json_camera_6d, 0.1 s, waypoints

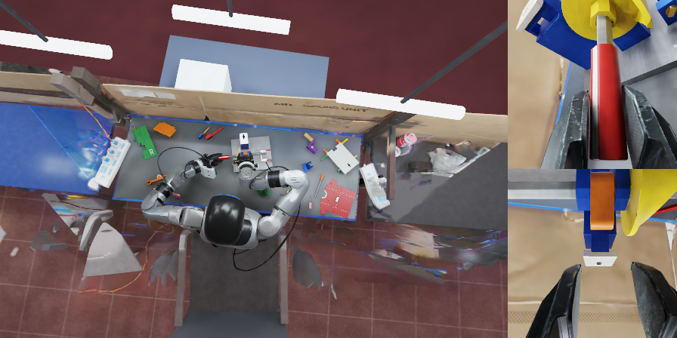R -37 -63 1148, -7 -58 81, -100 9 -2, 32. L -146 -51 1219, 82 -38 41, 8 80 59, 19. Camera 1270, 0 -15 -99
{"right": {"position": [-0.037, -0.063, 1.148], "rotation": [0.066, 0.806, 0.588, -0.995, 0.094, -0.017], "gripper": 0.032}, "left": {"position": [-0.146, -0.051, 1.219], "rotation": [0.560, 0.456, -0.691, 0.077, 0.802, 0.592], "gripper": 0.019}}

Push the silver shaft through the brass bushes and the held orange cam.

{"right": {"position": [-0.037, -0.063, 1.148], "rotation": [0.062, 0.809, 0.585, -0.996, 0.087, -0.015], "gripper": 0.033}, "left": {"position": [-0.140, -0.051, 1.219], "rotation": [0.560, 0.458, -0.690, 0.076, 0.801, 0.593], "gripper": 0.000}}
